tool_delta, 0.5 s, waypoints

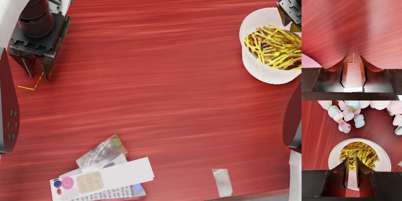R 311 607 572, 32 86 39, 56 16 -81, 15. L -164 673 487, 4 99 10, 97 -1 -25, 29. Camera 690, 5 84 54, 100 -6 0

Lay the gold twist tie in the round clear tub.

R512501472502503501501 L499500506500501503501
